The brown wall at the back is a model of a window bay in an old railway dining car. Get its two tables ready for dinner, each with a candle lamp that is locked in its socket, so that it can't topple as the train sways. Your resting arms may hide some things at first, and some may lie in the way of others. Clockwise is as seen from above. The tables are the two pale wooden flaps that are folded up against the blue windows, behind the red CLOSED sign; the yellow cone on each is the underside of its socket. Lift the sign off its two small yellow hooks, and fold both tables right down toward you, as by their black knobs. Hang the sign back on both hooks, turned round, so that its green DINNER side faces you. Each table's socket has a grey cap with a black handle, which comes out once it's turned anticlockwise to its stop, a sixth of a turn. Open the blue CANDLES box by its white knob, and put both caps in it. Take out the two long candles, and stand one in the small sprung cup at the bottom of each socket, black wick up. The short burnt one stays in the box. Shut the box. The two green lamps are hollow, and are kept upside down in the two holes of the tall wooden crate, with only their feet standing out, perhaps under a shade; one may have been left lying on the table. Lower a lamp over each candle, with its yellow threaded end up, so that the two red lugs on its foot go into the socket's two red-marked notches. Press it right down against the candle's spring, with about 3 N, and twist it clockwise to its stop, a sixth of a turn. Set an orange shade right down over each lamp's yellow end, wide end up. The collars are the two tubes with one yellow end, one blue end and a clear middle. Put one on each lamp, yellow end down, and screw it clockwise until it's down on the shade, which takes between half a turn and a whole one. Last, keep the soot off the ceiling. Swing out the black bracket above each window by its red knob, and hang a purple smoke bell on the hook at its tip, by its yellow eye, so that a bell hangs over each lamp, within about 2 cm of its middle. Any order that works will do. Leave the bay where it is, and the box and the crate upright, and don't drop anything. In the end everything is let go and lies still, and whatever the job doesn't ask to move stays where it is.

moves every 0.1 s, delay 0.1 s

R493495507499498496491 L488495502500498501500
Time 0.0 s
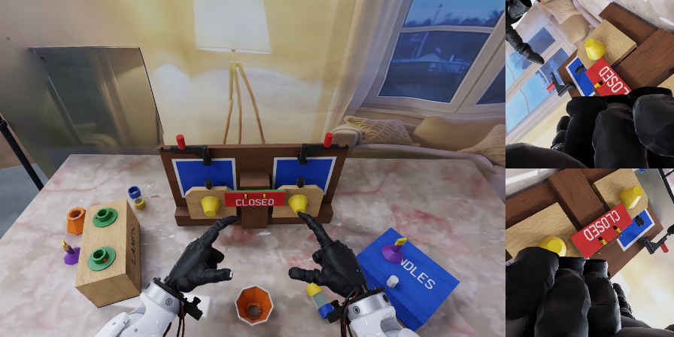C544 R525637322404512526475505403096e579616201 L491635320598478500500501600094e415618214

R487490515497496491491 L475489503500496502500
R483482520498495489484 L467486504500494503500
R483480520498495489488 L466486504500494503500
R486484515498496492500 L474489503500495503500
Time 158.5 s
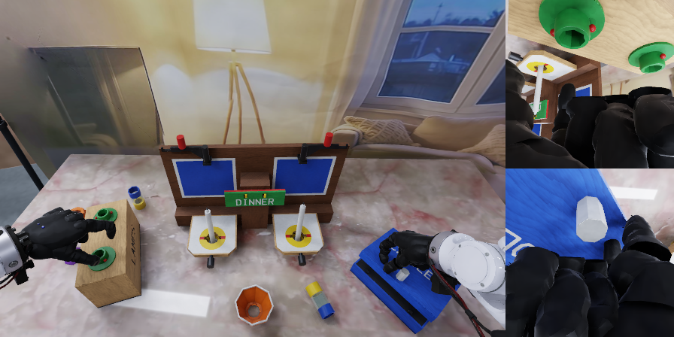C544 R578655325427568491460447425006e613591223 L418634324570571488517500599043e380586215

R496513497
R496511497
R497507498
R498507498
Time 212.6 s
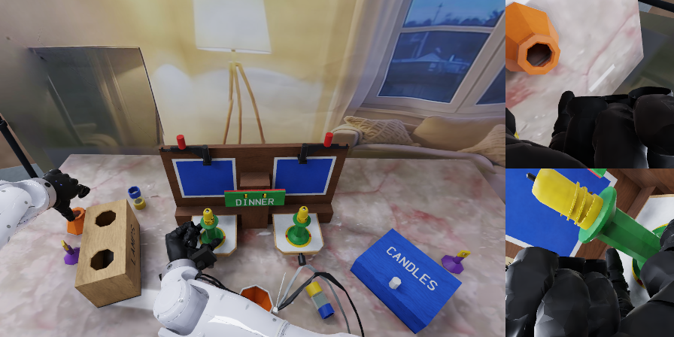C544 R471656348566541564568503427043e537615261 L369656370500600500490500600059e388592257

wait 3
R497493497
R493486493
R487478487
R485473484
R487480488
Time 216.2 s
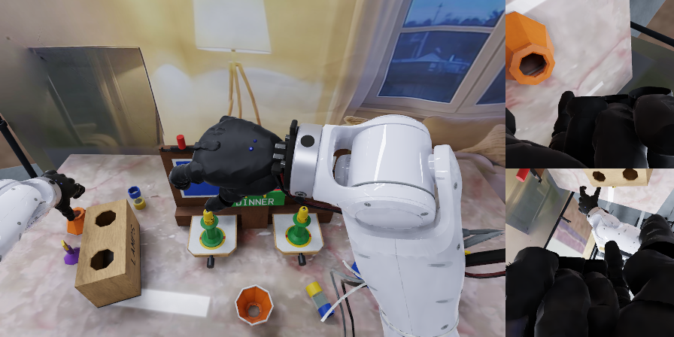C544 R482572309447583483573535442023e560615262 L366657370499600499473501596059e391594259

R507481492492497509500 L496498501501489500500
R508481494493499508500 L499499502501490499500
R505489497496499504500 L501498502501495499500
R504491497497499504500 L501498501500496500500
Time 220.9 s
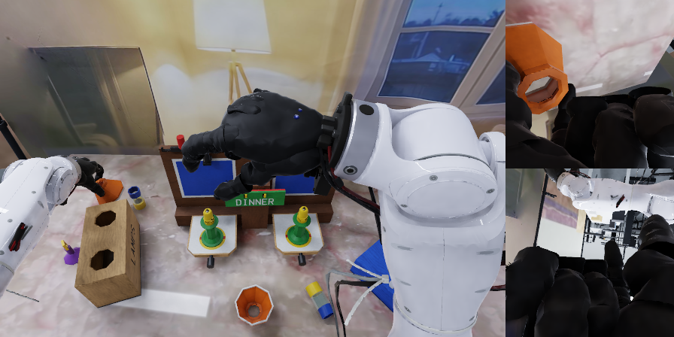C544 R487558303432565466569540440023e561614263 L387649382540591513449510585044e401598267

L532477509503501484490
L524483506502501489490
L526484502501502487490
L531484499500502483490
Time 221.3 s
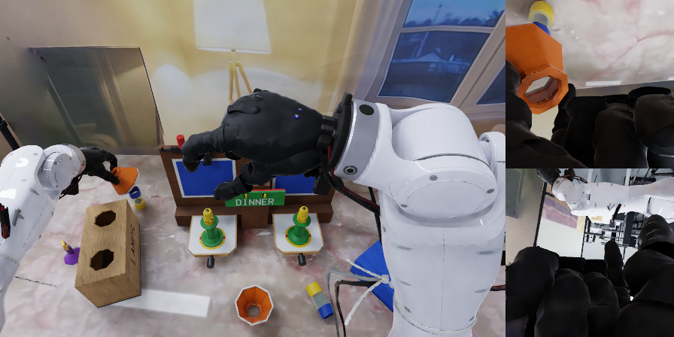C544 R487558303432565466569540440023e561614263 L400641385559580514453519586044e403599268

L520489499501501489490
L518494493499501489490
L524495487496501484490
L523496482495501482490
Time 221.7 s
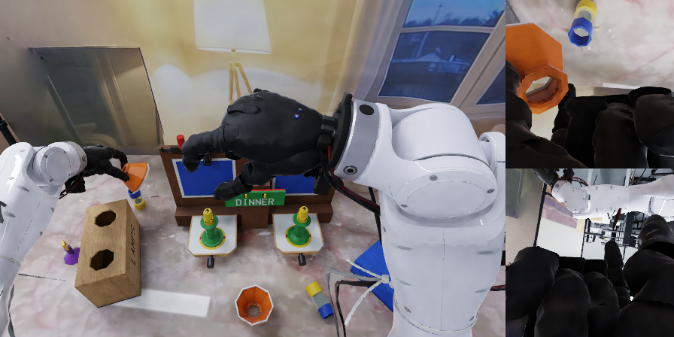C544 R487558303432565466569540440023e561614263 L410637382574567511460530587044e403600268

L520498479494501482490
L515500476493501483490
L514500476492500483490
L512498475492500483490
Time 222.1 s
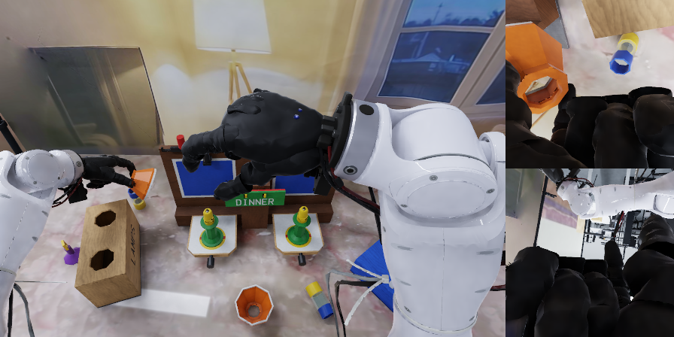C544 R487558303432565466569540440023e561614263 L418636373589546504472548583044e404603264

L512497475492501483490
L512493476492502483490
L513491477492502483490
L515487479492503483490
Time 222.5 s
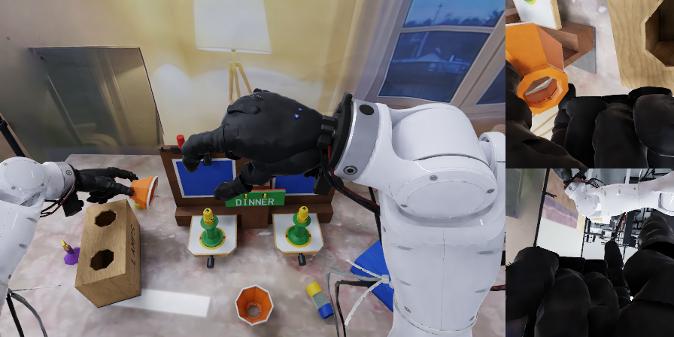C544 R487558303432565466569540440023e561614263 L423634362597523497488563576044e403605261

L516485479493504483490
L517482480493505483490
L518481480493506483490
L519479482494506483490
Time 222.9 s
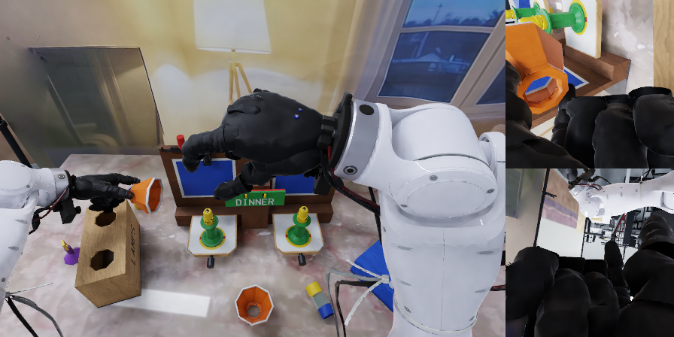C544 R487558303432565466569540440023e561614263 L430627353599498488510572568044e404606259

L519479482494505483490
L519479482494505483490e497501493
L520478482495506482490e495500492
L520482481494506484490
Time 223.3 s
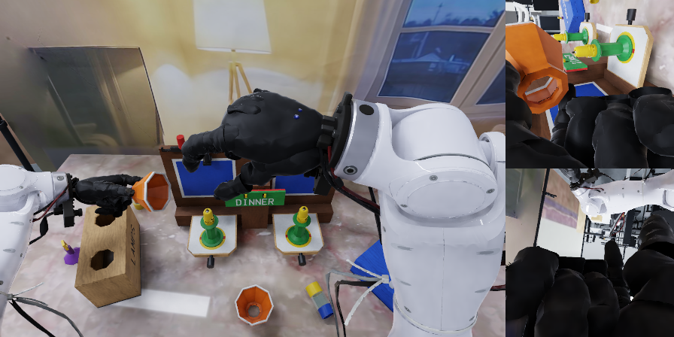C544 R487558303432565466569540440023e561614263 L438617345594471481534572560044e405608258

L521482481493506484490
L522480483494505483490
L522480484494505482490e499504489
L523481483493505482490e497504487
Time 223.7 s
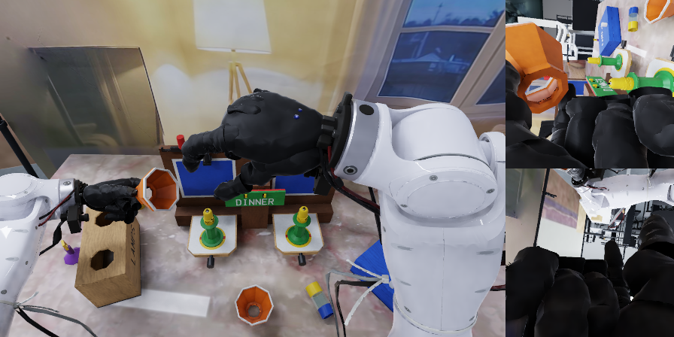C544 R487558303432565466569540440023e561614263 L446608338582447478556566550044e407610255

L524487482492506485490
L525485483492505484490
L526483483492505483490
L525482483492505483490e507508487
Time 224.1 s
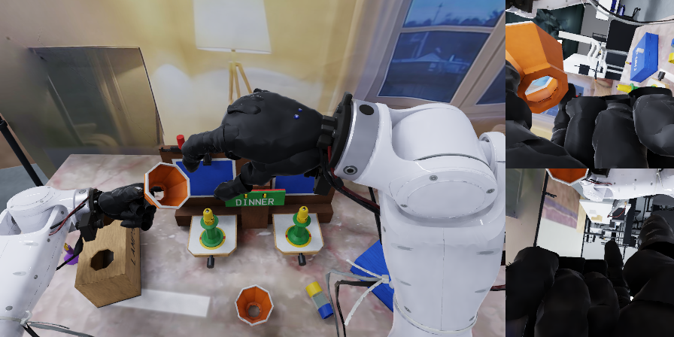C544 R487558303432565466569540440023e561614263 L456601331565427480574556538044e409613250

L525483484493506483490e505507487
L526486482492507485490
L527484483492507483490
L525483482493506483490
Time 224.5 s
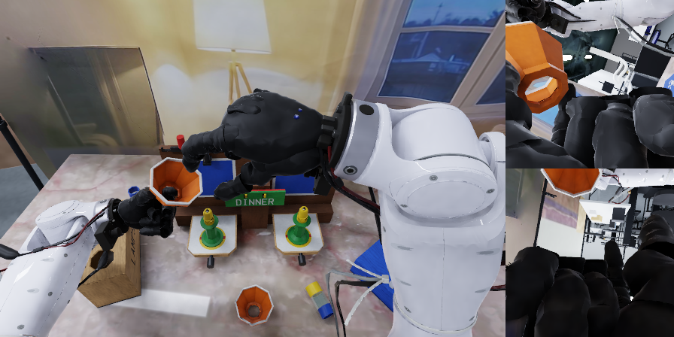C544 R487558303432565466569540440023e561614263 L465593324544412485588540526044e413617245

L524482482493506483490e517510486
L521481482493506483490e516508486
L521482482494507483490
L518481482494507482490
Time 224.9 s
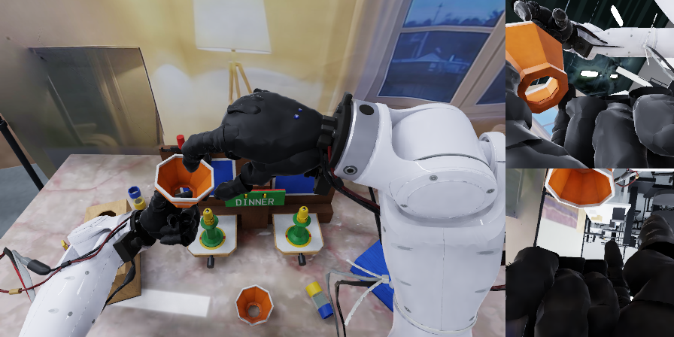C544 R487558303432565466569540440023e561614263 L474585317520402492597519515044e421621240

L516480483494507482490
L510488490496504490490
L505496496499501497490
hold
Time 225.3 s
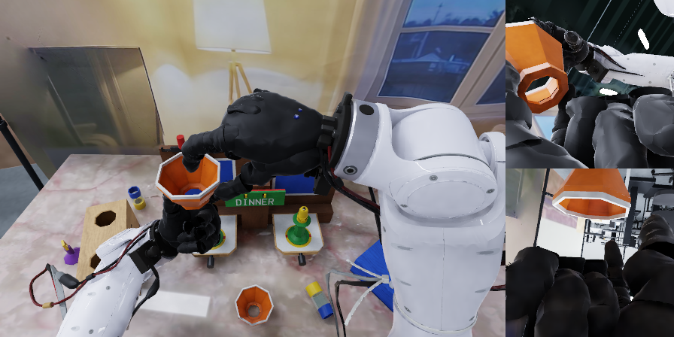C544 R487558303432565466569540440023e561614263 L479579312502400499600502507044e429624235

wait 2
R497509501
R495516503501500501500
R494518503
R496510501
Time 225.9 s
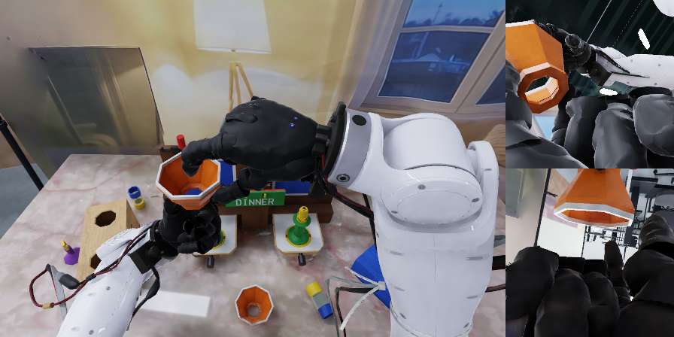C544 R486562304432565467568541440023e560616260 L479579312502400498600502507044e429624235

R497508501
R497508502
R497509502
R497508501
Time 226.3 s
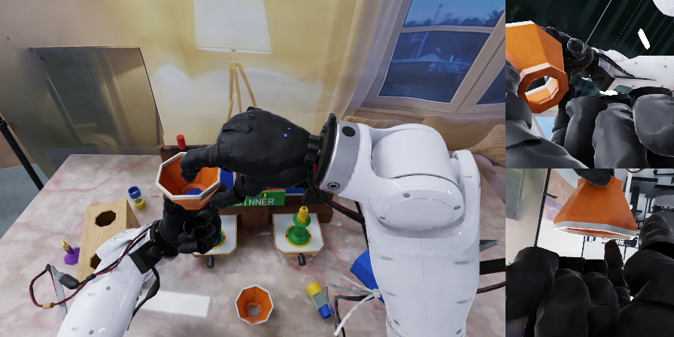C544 R485565305431565467568541440023e559617258 L479579312502400498600502507044e429624235

R497506501
R497506501
R497507501
R498506500
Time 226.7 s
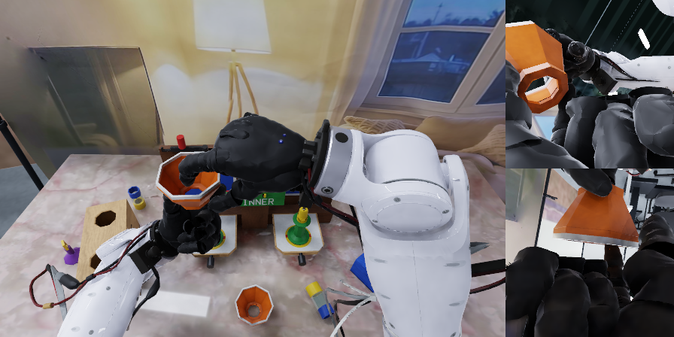C544 R484568306431565467568541440023e559618256 L479579312502400498600502507044e429624235

R499503500500501500478
R499501500500501500478
hold
hold
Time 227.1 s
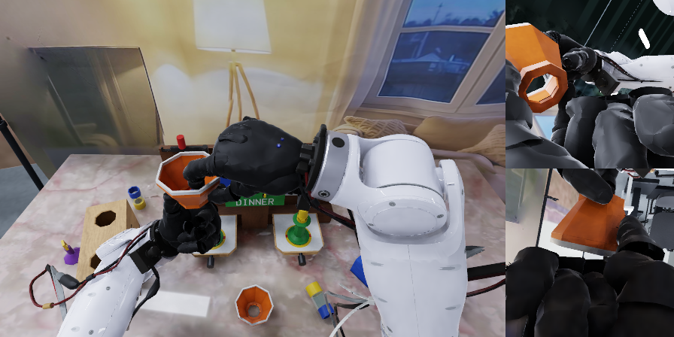C544 R483569306431565467568541439000e558619255 L479579312502400499600502508043e429624235

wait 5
L500500500500500500525
L500500500500500500525
L500500500500500500521
hold
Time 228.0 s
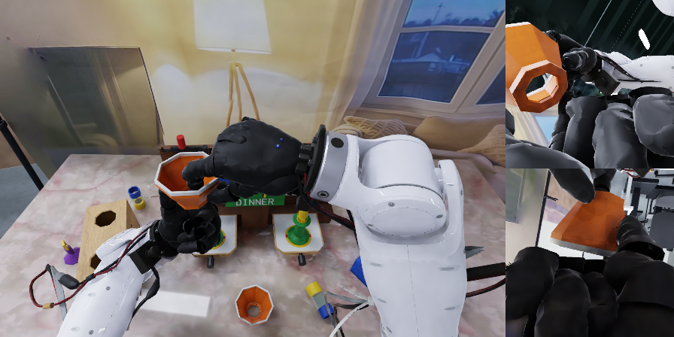C544 R483569306431565467568541439000e558619255 L479579312502400498600501507060e429624235

hold
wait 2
L499500508
L498500516
L497499527
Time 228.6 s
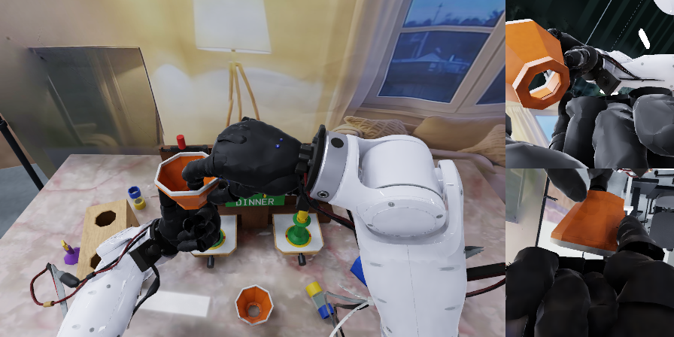C544 R483569306431565467568541439000e558619255 L478579314502400498600501508062e429624237

L497499534
L484499528500497504500
L472499520501493508500
L463500512501491510500
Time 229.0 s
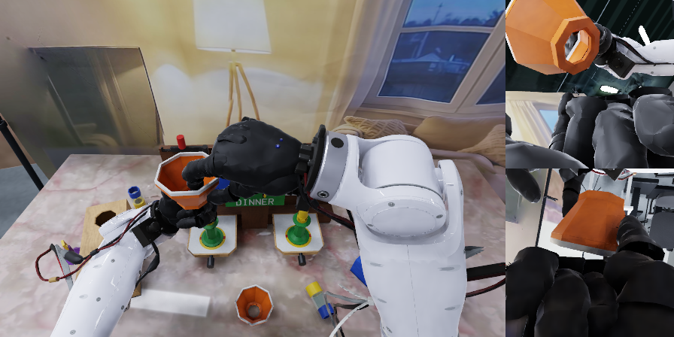C544 R483569306431565467568541439000e558619255 L475579324505400498599504510062e427622246

L462499506501491510500e467491493
L469499502501492509500e470492491
R507507506500503500500 L469500500501492510500
R514514512500507500500 L466500499501491510500
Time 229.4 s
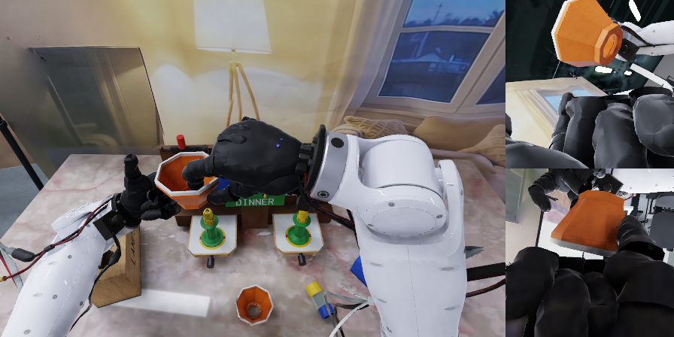C544 R484569306431565467567541439000e558619254 L461579327518402497596517522062e416619244

R516517514499508499500 L465499499501491510500
R518519515498508499500 L466499499500491510500
R521521517499510500500 L465499499500491510500
R522522518499511500500 L465499499500491510500
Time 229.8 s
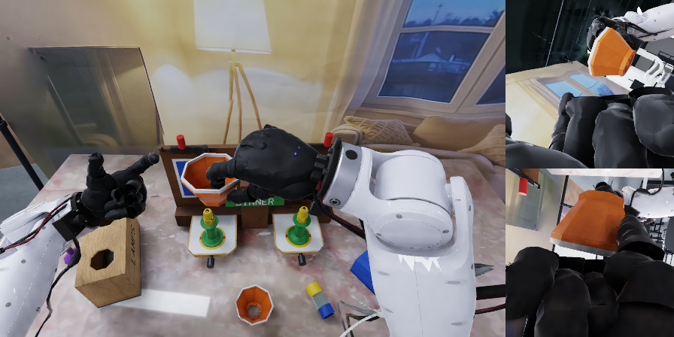C544 R490576312428565475560541431000e560621248 L447578327531405499590529534062e408616240

R521522516498510500500 L480499500500495506500
R522523517499510500500e509504480 L493500500
R523524518499511500500e511503480
R515517511498507499500
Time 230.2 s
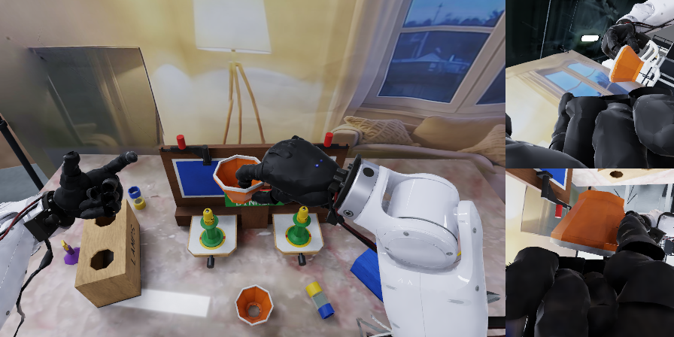C544 R499584319425565486549541423000e561624240 L441578327538407501585535539062e403613238

R514516511498506499500
R519520515500509500500
R523525518499511500500
R514516510498506500500e510500489
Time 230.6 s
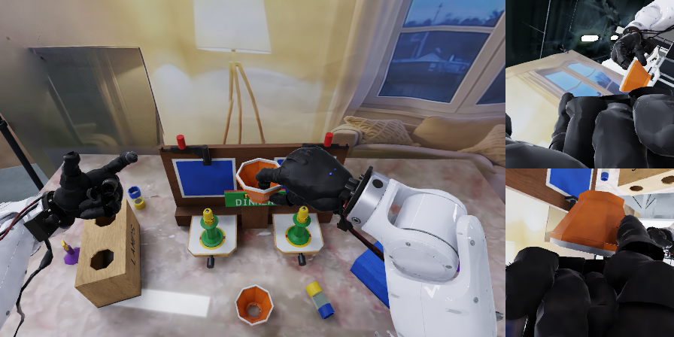C544 R507592325425565495540539417000e562624234 L441578327538407501585535539062e403613238

R514515510499506500500e514499490
R519521514500509499500
R523526516498510500500
R515516510499506501500
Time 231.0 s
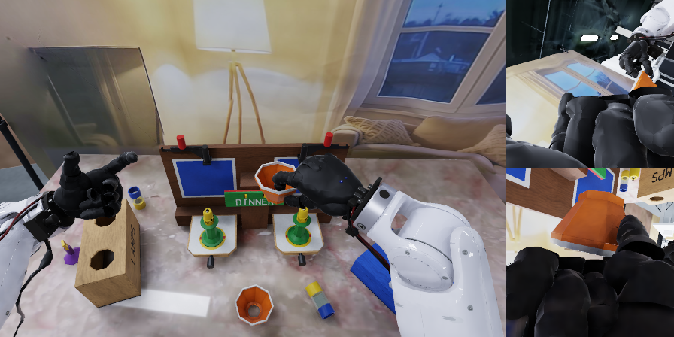C544 R514599330425566504530539413000e564624229 L441578327538407501585535539062e403613238

R514517510499507500500e507499490
R518521513500509500500e507499488
R520526513499509500500
R514518509499506500500
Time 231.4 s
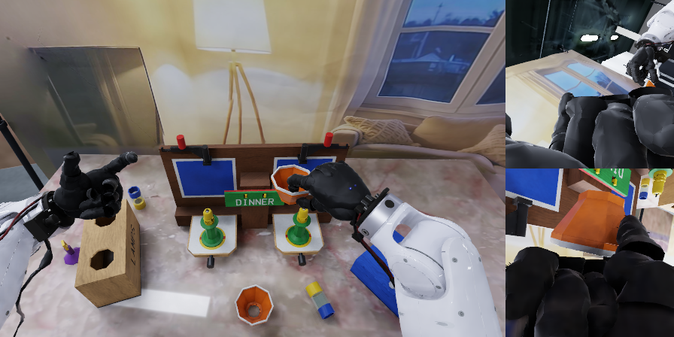C544 R521606335425565512519539410000e564625225 L440578327538407501585535539062e403613238

R510515507499505500500
R509515507500506501500 Le496497499
R508516506500506501500 Le495497499
R506513504500504501500
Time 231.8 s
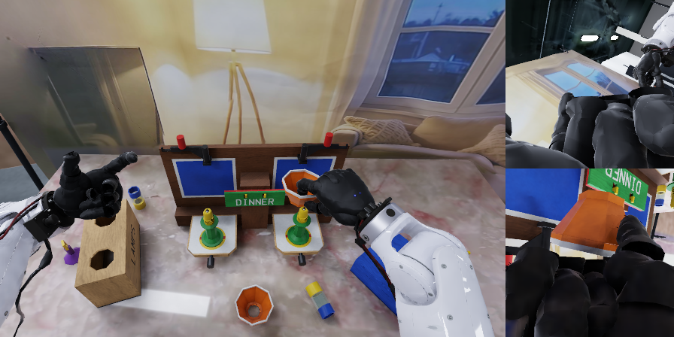C544 R526612338427565519511539409000e563625223 L440578327538407501585535539062e402613238

R505510504499503501500
R505508503
R504507503500502500500
R504507503500503500500
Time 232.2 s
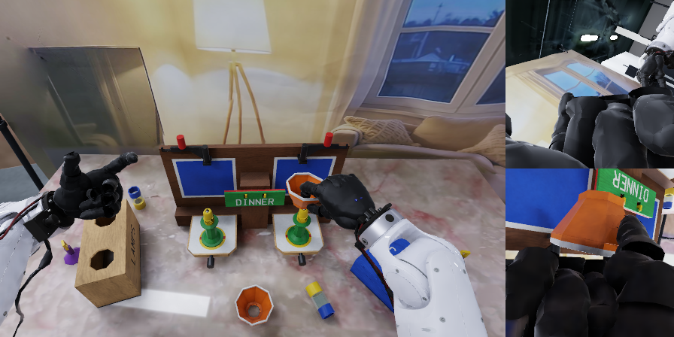C544 R528616340427565522507539408000e562625221 L440578327538407501585535539062e402613237

R503507502
R503507502500502500500e503499497
R502505502
R500503500
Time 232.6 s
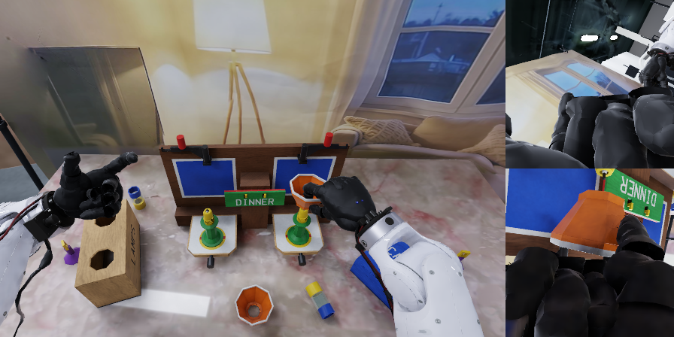C544 R530618341428564524504539408000e562625221 L441578327538407501585535539062e402612237

hold
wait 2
R499506499503500498500
R498512498506501496500
R498519497504500496500
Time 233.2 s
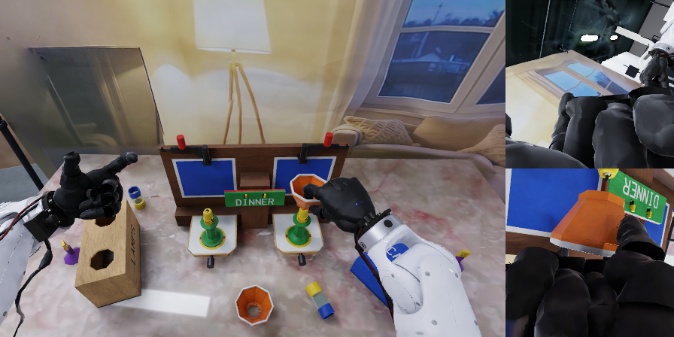C544 R530619341429565527504543410000e562625220 L440578327538407501585535539062e402612237

R498522497502500498500
R500523499
R499522498
R500514499
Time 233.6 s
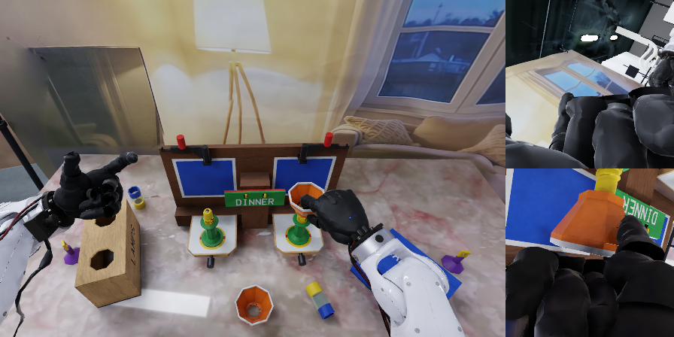C544 R530627341431566530505546411000e563624217 L440578327538407501585535539062e402612237

R499510499
R500510500
R500508500
R500507500
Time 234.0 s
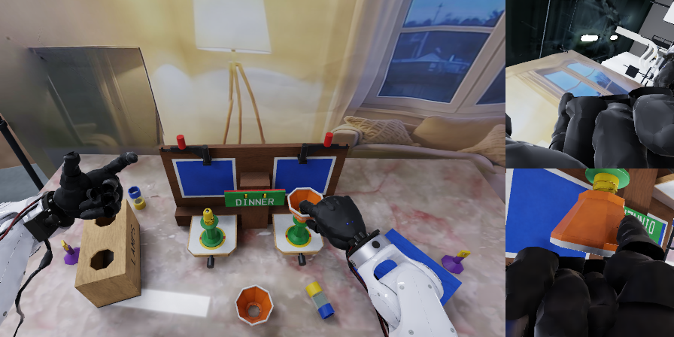C544 R530631340431566530505545411000e563624216 L440578327538407501585535539062e402612237

R499507500
R500508500
R500508499
R500508499
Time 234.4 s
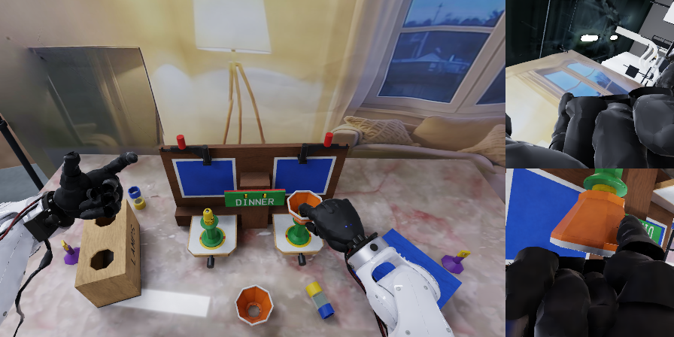C544 R530634341431566530505545411000e563624216 L440578327538407501585535539062e402612237

R499508499
R500505500
R500503500
hold
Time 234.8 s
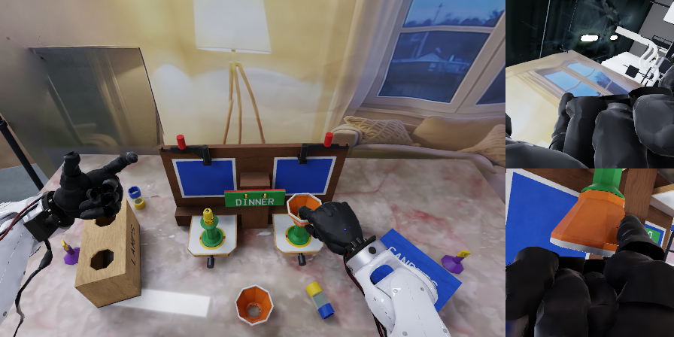C544 R530636340431566530505545411000e563624216 L440578327538407501585535539062e402612237

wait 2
R500500500500500500514
R500500500500500500511
R500500500500500500507
hold
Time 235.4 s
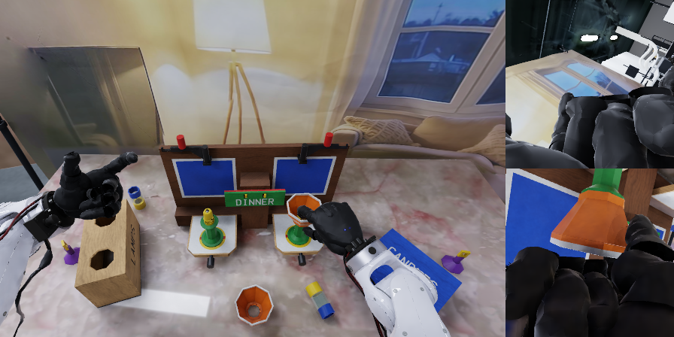C544 R530636340431566530505545411008e563624216 L440578327538407501585535539062e402612238

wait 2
L500503503503500504500
L501507506506500509500
L500510509508500513500
L499511509509500514500
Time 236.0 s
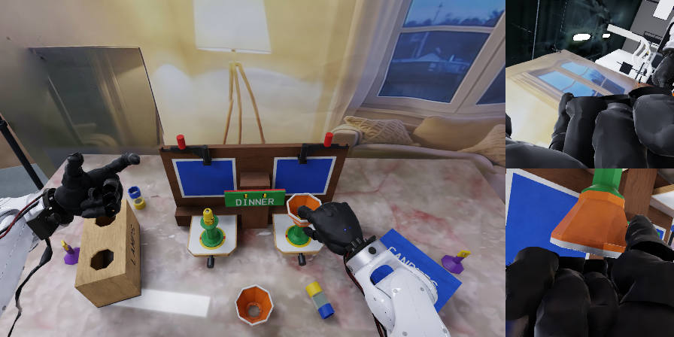C544 R530636340431566530505545411009e563624216 L441580329546411496582540542062e400611240

L497512510509500515500
L497513510509501516500
L497513510509501516500
L496513510508501516500e485481514
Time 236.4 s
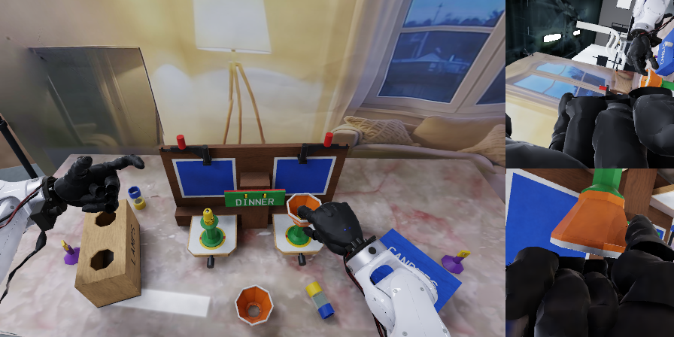C544 R530636340431566530505545411009e563624216 L440586332564425484572551547062e396605247

L496513510508501516500e485480513
L496515510509501517500
L496515511509501517500
L496514511508501517500
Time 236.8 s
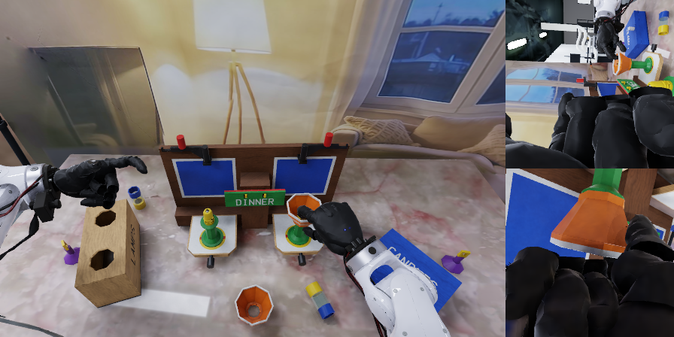C544 R530636340431566530505545411009e563624216 L439593336579444474560560554062e391599252

L496513511509502516496
L497513512509502516500
L497513513509502516500e494484511
L497512513510502516500e494484510
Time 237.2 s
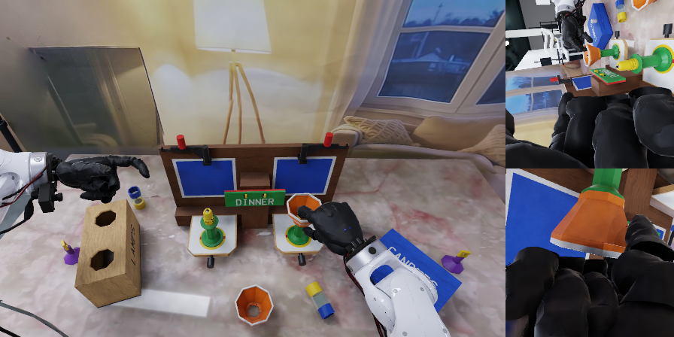C544 R530636340431566530505545411009e563624216 L437600341589468467546564561060e390594257

L496514513510502516500
L497513513510502516500
L496512514509502516500
L496512514510503516500
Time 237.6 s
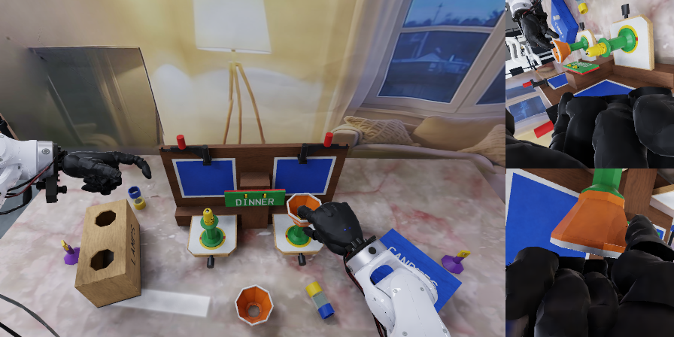C544 R530636340431566530505545411009e563624216 L436606346592494461533564569060e389590261

L496512515510503515500
L497513514509503515500
L496513514509504515500
L495513515510504516500
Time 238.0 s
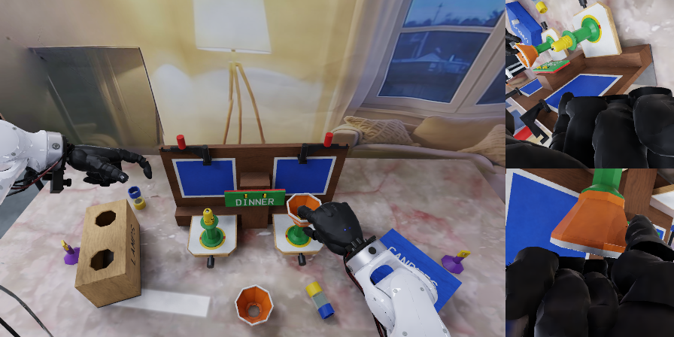C544 R530636340431566530505545411009e563624216 L433613352589521459522560577060e390588264

L495513515509503516496
L495514514509504515500
L495514514509505515500
L494514515508504516500
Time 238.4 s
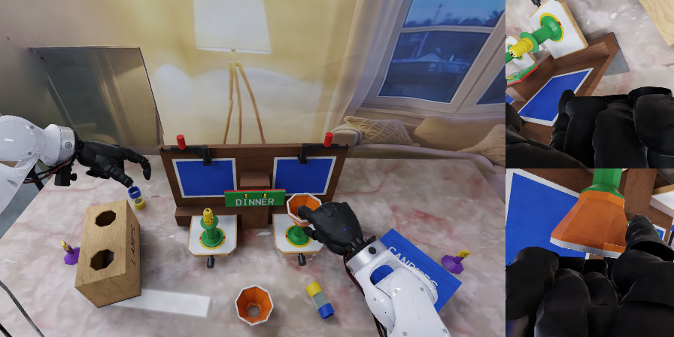C544 R530636340431566530505545411009e563624216 L430619358579546459513552584056e391587267

L494514515508504516500
L496514515509504516500
L497514515509504516500
L497514515508505516500
